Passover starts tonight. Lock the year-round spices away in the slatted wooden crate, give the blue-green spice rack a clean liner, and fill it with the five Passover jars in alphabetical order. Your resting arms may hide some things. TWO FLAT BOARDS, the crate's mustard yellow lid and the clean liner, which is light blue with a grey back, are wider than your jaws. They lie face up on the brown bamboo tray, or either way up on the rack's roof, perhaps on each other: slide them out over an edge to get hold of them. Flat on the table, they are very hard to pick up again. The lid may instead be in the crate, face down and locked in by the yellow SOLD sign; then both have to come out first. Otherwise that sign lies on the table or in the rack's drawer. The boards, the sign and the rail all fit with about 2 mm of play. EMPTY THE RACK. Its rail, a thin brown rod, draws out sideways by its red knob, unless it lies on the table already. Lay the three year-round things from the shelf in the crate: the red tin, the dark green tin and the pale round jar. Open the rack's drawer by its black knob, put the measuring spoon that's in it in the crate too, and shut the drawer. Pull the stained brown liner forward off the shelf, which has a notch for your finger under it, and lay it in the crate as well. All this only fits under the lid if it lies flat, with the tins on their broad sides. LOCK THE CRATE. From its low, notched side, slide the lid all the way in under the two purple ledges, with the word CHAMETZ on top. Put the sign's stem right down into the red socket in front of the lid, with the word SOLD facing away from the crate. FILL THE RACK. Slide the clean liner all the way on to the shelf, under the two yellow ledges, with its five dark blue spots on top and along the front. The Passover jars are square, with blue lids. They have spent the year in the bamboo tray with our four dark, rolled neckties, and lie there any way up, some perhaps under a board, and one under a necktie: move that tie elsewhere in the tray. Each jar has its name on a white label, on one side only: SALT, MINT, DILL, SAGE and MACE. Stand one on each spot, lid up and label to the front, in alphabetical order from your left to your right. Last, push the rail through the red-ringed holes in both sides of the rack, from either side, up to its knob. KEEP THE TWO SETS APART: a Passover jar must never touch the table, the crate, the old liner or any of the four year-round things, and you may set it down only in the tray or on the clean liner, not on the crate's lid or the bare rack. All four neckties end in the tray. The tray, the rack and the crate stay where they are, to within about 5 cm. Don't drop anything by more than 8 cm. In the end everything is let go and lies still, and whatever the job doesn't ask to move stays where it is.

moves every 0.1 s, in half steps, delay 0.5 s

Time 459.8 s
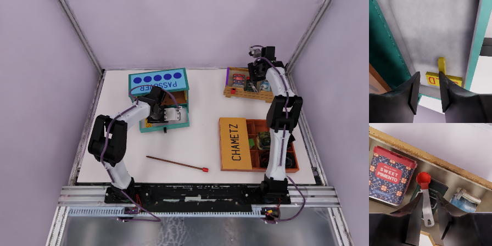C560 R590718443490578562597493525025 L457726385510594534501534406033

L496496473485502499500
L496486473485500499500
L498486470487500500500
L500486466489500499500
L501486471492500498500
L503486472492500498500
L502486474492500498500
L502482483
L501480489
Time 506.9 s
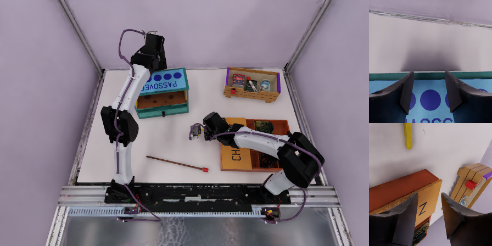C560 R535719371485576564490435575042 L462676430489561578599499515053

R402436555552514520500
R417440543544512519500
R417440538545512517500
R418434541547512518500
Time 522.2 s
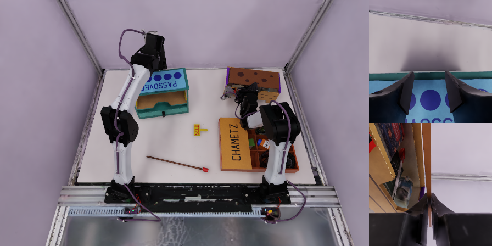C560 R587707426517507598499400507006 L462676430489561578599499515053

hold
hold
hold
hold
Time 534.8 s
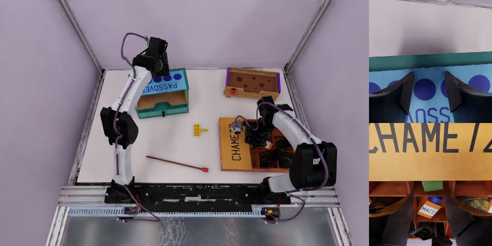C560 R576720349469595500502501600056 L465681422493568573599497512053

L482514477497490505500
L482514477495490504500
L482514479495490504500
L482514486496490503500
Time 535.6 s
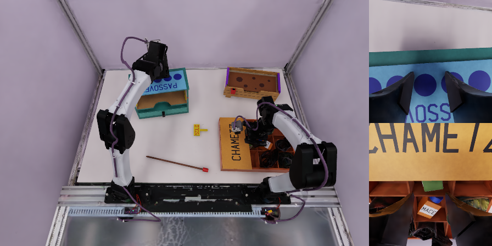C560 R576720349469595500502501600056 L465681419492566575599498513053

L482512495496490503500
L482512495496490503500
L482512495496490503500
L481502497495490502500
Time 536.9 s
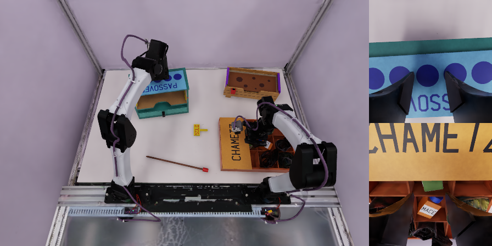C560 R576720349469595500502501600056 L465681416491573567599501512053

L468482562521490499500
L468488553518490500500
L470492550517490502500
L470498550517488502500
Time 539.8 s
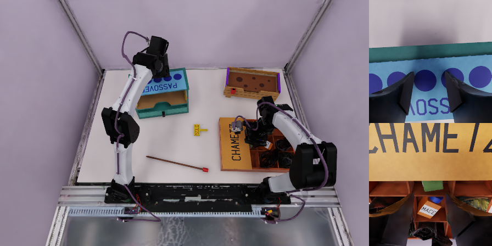C560 R576720349469595500502501600056 L466681419492574567599500512053

L480454539523492499500
L484456544524494497500
L485456546526494498500
L484458553526494498500
L484460557526494498500
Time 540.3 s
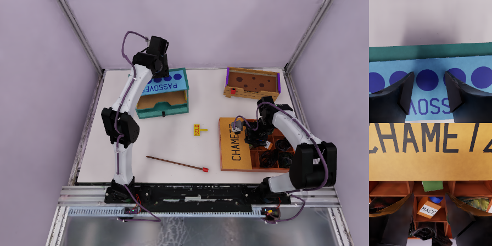C560 R576720349469595500502501600056 L465681418490574567599502513053

L481462558526494498500
L481462558525494499500
L480468555523494499500
L482470552522494500500
L483474550521494499500
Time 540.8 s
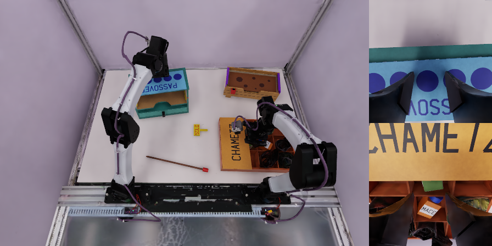C560 R576720349469595500502501600056 L465681419490573567599501513053

L483476550521494499500
L484476548521494499500
L486478545518494500500
L491482536515496501500
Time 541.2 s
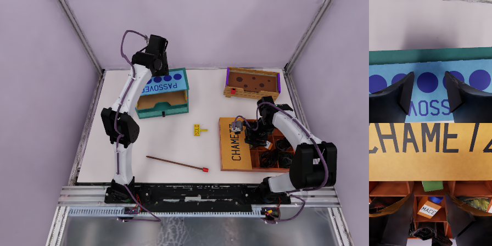C560 R576720349469595500502501600056 L465679420490572569599500513053

L499486524512498499500
L503492511505500498500
L504496502
hold
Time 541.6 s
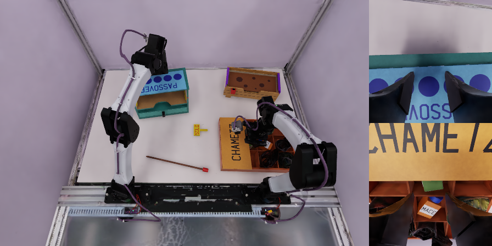C560 R576720349469595500502501600056 L463678423489569572599500515053

L502502496
L502502496
L502502496
L500504496
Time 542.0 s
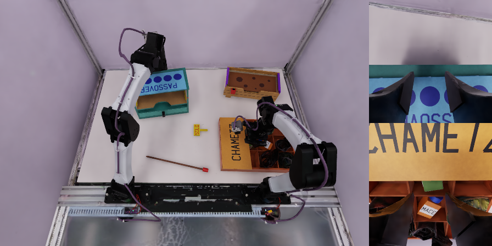C560 R576720349469595500502501600056 L462676427488565575599499516053

L500506496
L501506494
L500506496
L500506496
L501504498
hold
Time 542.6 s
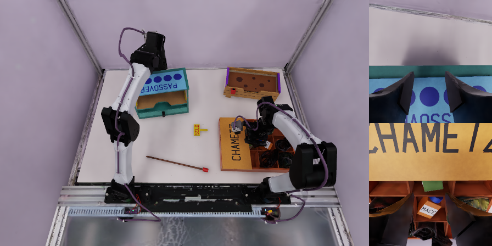C560 R576720349469595500502501600056 L462675427488564576599499516053

hold
L502510501
L502518501
L502526501496500498500
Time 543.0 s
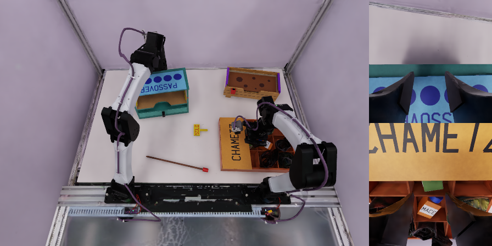C560 R576720349469595500502501600056 L462676427488565575599499516053

L502528501
L503516504
L502518505499498497500
L500518504
L500514504
L502514505
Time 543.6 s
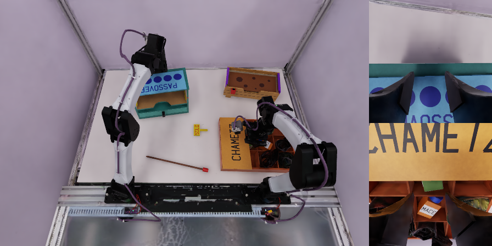C560 R576720349469595500502501600056 L462679426488567573599500516053

L500512504
L502506501
L502506501
L502504501
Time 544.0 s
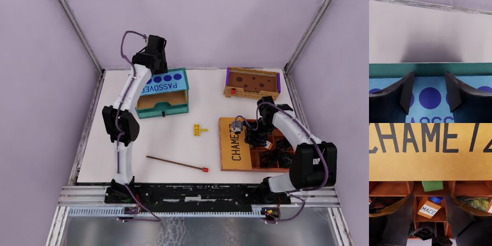C560 R576720349469595500502501600056 L462681426488568572599500516053

L503506499
L501504498
hold
L499502493
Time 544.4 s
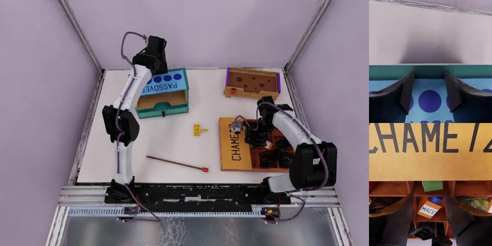C560 R576720349469595500502501600056 L462682427488568573599500516053

L499502493
L499502493
L499502493
L499502493
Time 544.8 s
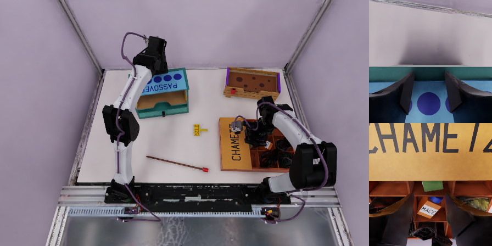C560 R576720349469595500502501600056 L463682428488567573599499517053

L500502487
L504502479
L506504471
L508504468
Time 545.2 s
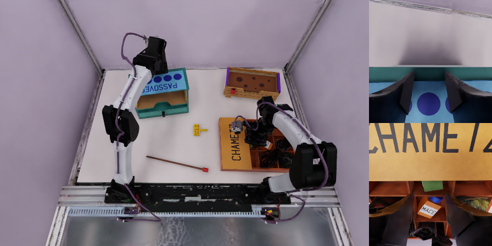C560 R576720349469595500502501600056 L463682428488567574599499517053

L507506465495502502500
L509508466494502503500
L511510465494502503500
L513510466494502503500
L514512469494502503500
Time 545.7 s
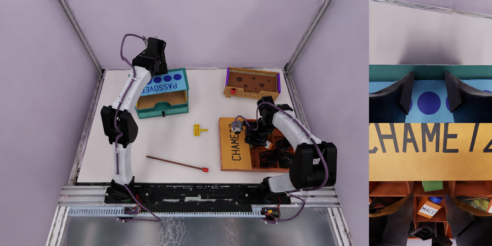C560 R576720349469595500502501600056 L462682426489566574598498517053

L514512469492502503500
L515514467491502504500
L515514467491502504500
L515516472491504504500
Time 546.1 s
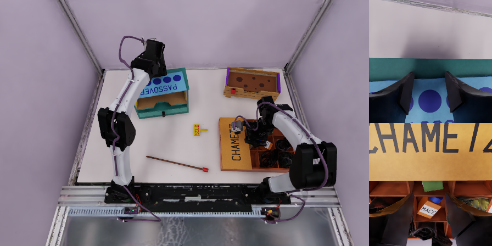C560 R576720349469595500502501600056 L462682423489566575598497518053

L515516476491504504500
L513516480491504504500
L515516481491504504500
L515516481491504504500
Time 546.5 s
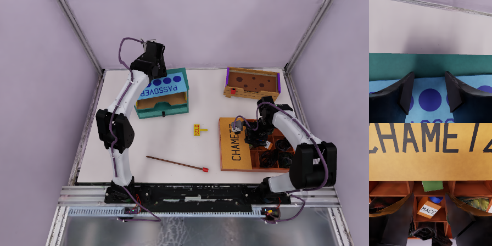C560 R576720349469595500502501600056 L462681421488565575598497518053

L512516481491504504500
L511516483491504504500
L507516486492504503500
L506514489492504503500
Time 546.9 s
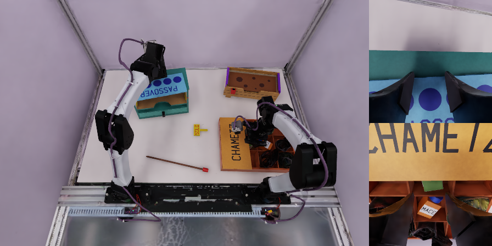C560 R576720349469595500502501600056 L462681420488565575598497518053

L503516490492504503500
L502516492492504503500
L504514493493504501500
R500510500 L504498493495504502500
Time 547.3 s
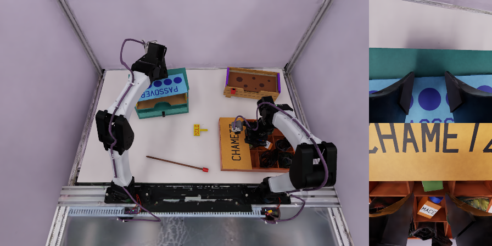C560 R576720350469595500502501600056 L463681419487565575598498519053

R499520502 L504482493495504502500
R499532502 L504468493495504502500
R500542500 L502454496
R500542491 L502440505507498495500
R501536489493500501500 L498426512516494490500
R500526487493500501500 L499414497529488479500
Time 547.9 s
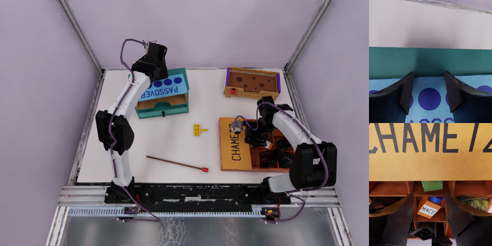C560 R576720350469595501502500600056 L463681418487566574598498518053

R500522487493500501500 L504402484540482467500
R489522483493500501500 L506394471548478455486
R477520484491500500500 L509378473559474447486
R470518484493500501500 L514376491566472442490
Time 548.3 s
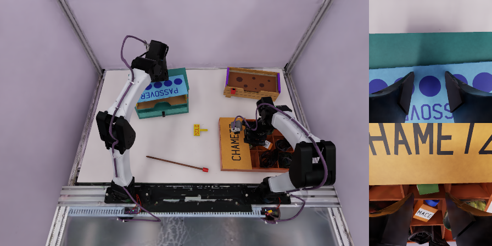C560 R575723352469595503502498600056 L464680412488574566599502516053

R467514490493502501500 L517390502567470440500
R466512491496504500500 L520406508564470441500
R462512491496504500500 L520414513564470441500
R448512491495502502500 L519412515565468439500
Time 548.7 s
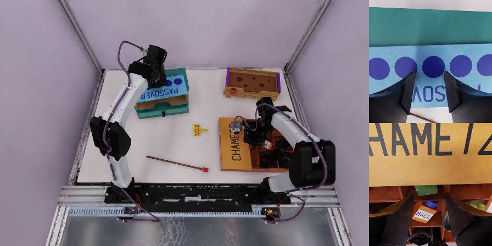C560 R575724352469595503502498600056 L463678401491574566597492522040

R440512494495502506500 L514408516567466440500
R449514494494504511500 L509404518568464438500
R462516496494504511500 L506404519568464438500
R471516496494504512500 L503408520568464438500
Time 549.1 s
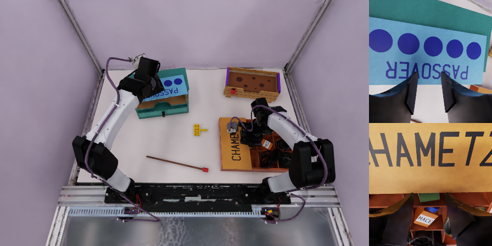C560 R571724351472596502501498600056 L465676392497566575590469530039

R472516497494502512500 L502410519568462438500
R472516497494502511500 L502412519568462438500
R473516495494500511500 L500412518566462437500
R473516495494500511500 L498414517567462436500
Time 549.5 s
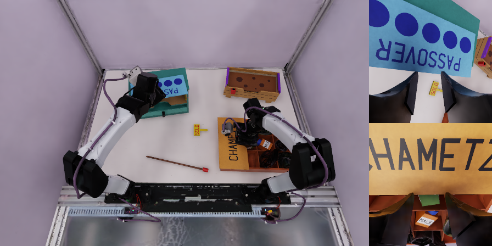C560 R567723351474596503501498600056 L468678386501555583578447534039

R473516495494500511500 L496416516565460435500
R475516496494500511500 L492420516566460433500
R475516496494500511500 L492422516566460433500
R475516496494500511500 L488430519565460430500
